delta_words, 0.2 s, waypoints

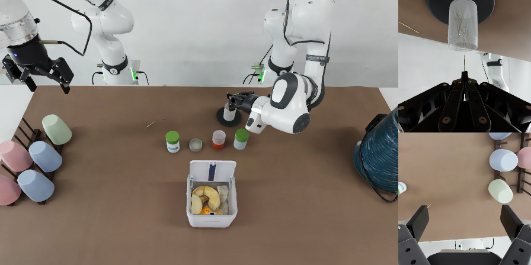R -383 518 512, 0 100 -1, -100 0 8, 88. L 140 765 743, -52 43 73, -81 1 -59, 1. Camera 889, 2 81 59, 100 -2 0

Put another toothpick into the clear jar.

L right 9 down 34 near 8 cw 1 tipleft 1 close 1
